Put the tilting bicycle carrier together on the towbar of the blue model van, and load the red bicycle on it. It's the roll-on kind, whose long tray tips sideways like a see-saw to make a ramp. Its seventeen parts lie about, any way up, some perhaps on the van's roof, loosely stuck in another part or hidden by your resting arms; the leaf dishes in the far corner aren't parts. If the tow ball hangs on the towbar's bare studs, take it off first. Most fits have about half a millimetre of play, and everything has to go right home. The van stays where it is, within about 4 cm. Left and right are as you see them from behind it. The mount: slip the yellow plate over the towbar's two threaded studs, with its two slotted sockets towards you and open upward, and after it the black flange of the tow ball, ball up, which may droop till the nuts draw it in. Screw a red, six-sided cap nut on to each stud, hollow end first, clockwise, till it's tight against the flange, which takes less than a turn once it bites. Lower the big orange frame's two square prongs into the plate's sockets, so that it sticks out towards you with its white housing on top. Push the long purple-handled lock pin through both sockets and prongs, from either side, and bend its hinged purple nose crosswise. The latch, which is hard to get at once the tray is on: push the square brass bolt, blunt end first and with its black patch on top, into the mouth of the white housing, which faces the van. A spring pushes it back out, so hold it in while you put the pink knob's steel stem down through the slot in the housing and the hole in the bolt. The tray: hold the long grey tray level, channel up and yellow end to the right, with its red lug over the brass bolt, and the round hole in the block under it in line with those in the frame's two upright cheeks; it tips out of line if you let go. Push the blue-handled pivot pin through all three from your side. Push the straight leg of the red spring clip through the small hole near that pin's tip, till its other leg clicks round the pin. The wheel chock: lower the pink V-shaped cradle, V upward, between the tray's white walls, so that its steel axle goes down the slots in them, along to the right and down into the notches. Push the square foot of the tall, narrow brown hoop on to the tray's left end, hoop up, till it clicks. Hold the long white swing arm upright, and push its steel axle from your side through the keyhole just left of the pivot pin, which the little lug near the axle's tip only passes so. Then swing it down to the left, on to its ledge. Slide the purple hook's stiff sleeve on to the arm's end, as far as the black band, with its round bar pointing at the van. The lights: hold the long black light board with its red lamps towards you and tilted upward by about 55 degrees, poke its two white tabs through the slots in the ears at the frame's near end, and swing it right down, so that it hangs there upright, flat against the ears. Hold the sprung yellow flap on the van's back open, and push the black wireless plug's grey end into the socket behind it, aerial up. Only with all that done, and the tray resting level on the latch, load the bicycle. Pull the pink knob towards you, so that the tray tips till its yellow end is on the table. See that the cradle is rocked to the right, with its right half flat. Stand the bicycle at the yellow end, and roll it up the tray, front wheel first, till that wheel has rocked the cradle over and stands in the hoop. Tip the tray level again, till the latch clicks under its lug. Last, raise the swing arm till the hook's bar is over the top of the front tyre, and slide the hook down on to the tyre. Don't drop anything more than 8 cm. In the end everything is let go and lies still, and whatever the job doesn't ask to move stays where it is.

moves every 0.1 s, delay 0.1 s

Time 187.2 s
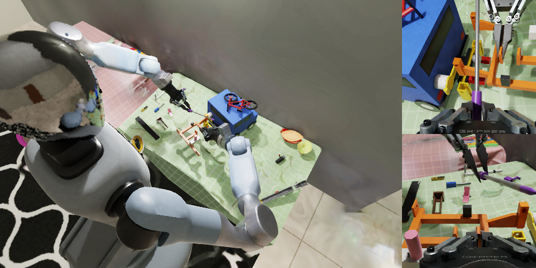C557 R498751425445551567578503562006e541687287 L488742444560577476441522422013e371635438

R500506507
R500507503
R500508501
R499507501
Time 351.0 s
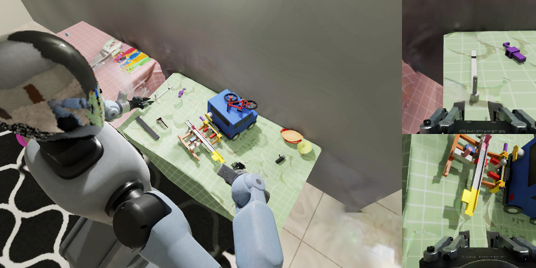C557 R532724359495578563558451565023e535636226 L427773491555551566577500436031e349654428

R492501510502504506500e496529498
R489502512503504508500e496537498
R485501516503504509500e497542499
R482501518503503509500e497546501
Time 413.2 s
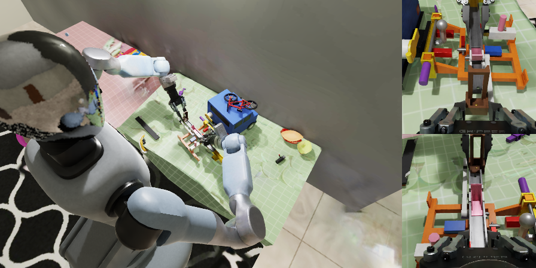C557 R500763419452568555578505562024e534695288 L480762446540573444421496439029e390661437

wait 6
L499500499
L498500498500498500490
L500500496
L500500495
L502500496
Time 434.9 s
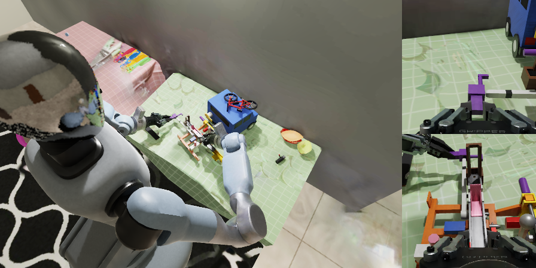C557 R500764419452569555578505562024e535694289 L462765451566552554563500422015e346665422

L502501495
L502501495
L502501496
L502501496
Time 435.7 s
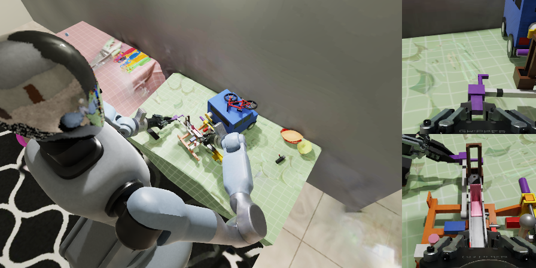C557 R500763419452569555578505562024e535694289 L464765448566552554563501422015e347666423

L503501495
L503501496
L502501496
L502501496
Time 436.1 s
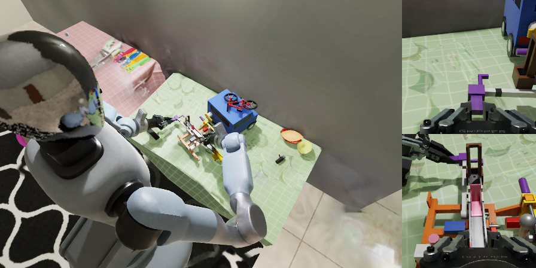C557 R500763419452569555578505562024e535694289 L464765448566553554563501423015e348667423

L502501496
L502500496
L502500497
L502500497
L502500497
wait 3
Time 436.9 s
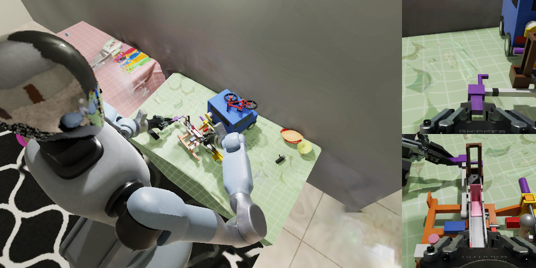C557 R500763419452569555578505562024e535694289 L464765447566553554563501422015e348667423

hold
L501500498
L503500496
L504500495
L503500495
L502500497
L503500496
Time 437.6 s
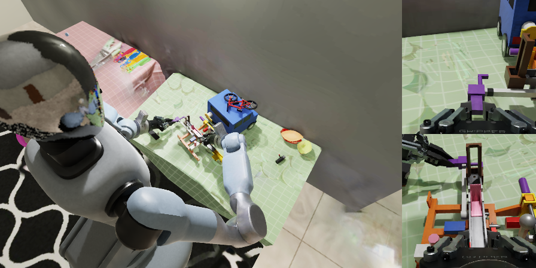C557 R500763419452569555578505562024e535694289 L466765446566553554563501422015e349668423

L504500495
L503500495
L502500497
L501500498
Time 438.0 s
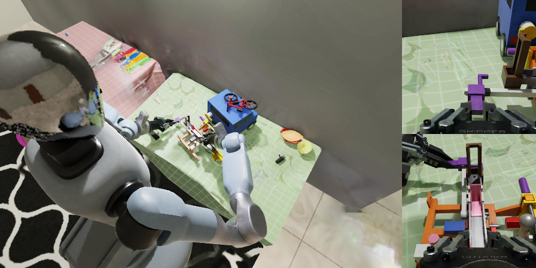C557 R500763419452569555578505562024e535694289 L466765445566553554563501422015e349669423

L501500498
L501500498
L501500498
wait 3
L501500500500501500514
L501500500500501500508
L500500501500500500505
L498500504
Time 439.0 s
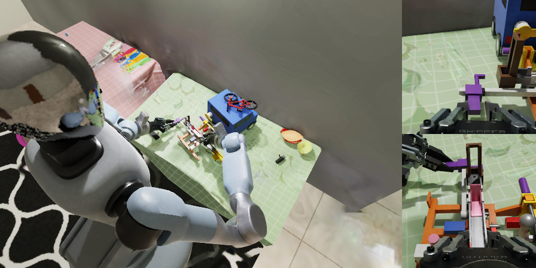C557 R500763419452569555578505562024e535694289 L467765443567553553562500421023e349669423

L498500504
L498500503
L498500503
L498500503
L498500502
L499501502
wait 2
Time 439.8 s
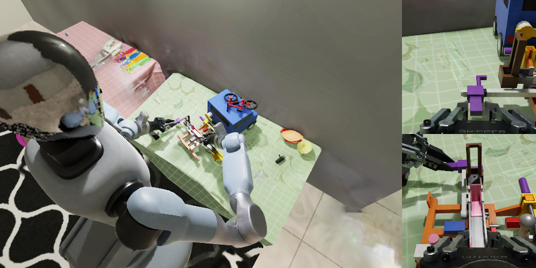C557 R500763419452569555578505562024e535694289 L467765444566553553562500422023e349669423

hold
hold
R500500500500500500514
R500500500500500500510
R500500501500500500508
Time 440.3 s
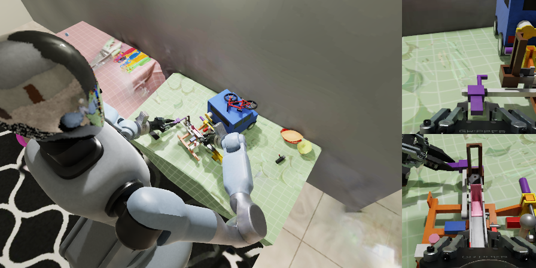C557 R499764418451569554578506563032e535694289 L467765444566553553562500422023e349669423

R502500503
R503500502
R503500502
R503500502
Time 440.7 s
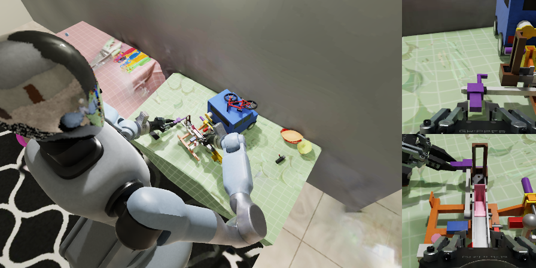C557 R499764419451569554578506562032e535694289 L467765444566553553562500422023e349669423

R502500501
hold
hold
hold
R505493495 L494495495500500500528
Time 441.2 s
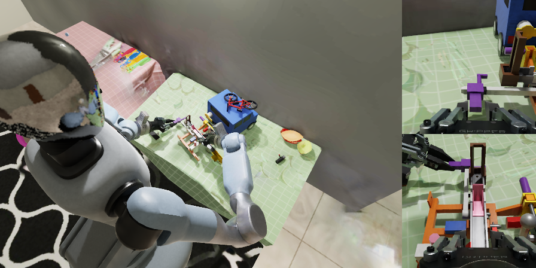C557 R499764419452569554578505562032e536694288 L467765444566553553562500422023e349668423

R510486489 L488490491500500500528
R513481488 L484489488500500500520
R511480489 L484490487500500500506
R509477484 L485491490500506501500
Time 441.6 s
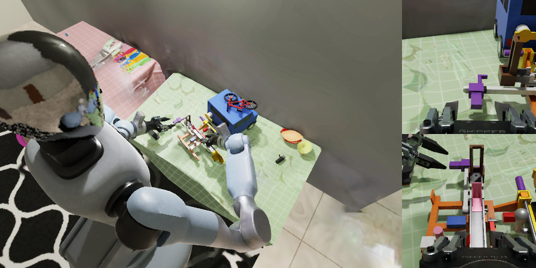C557 R504758414452569554578506562032e538691283 L462761441566552554563500422050e345664422

R509474478 L486492494500513503500
R506478482 L488494500501511503500
R504483479 L488495502501511502500
R504485472 L486498499500514503500
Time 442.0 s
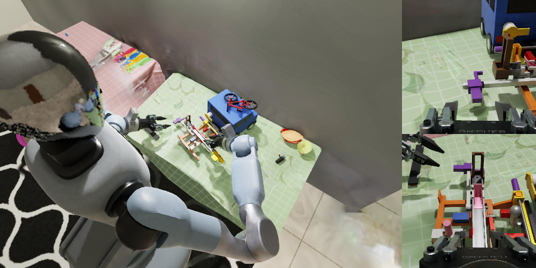C557 R508749404452569555578505562032e541686274 L457758438574555539545502411050e338654420

R505489476 L484499506501510503500
R499493490e505489490 L485499505501511503500
R497497498e505492498 L482501502501516504500
L477502508502517504500
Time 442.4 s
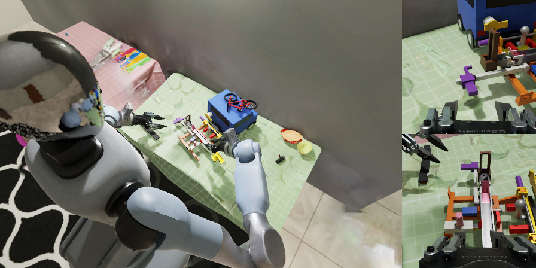C557 R509747400452569555578505562032e543683269 L452758438578557525528503404050e334648418

L478503509502517504500
L479502509502516504500
L480502509502516504500
L480503509502517503500
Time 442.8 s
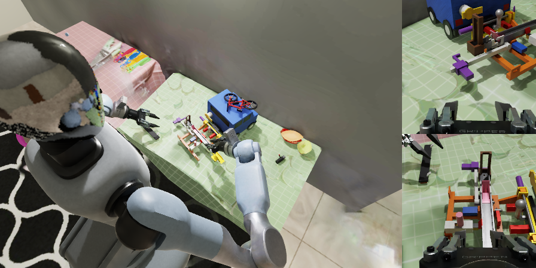C557 R509747400452569555578505562032e543682269 L443760438579561502498505400050e331643416

L480504510502517503500
Re504494500 L480505510502516504500
Re504493500 L482505509502517504500
L482506508502517503500
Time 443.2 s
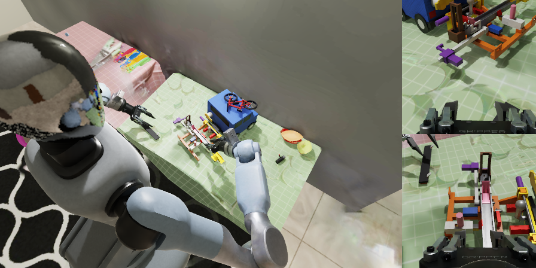C557 R509747400452569555578505562032e544681269 L435762439574565482472506404050e332644417

L482506509502516503500
L482508508501517504500
L483508508501517504500
L491505508501509502500
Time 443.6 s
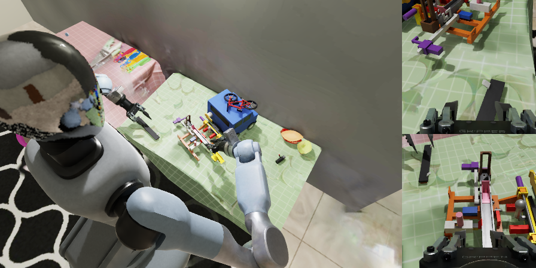C557 R509747400452569554578505562032e544680269 L429764441565569466450505413050e336648420

L492505506501508502500
Re504493500 L490507501501511502500
Re505492501 L492506504501510502500
L494504504501506502500
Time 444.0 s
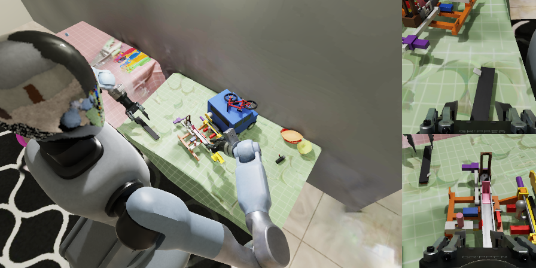C557 R509747400452569555578505562032e545679270 L425767441558570459439504421050e340651423

L497504503501505501500
L496506500500506501500
L497506500500506501500
L497506501501506502500
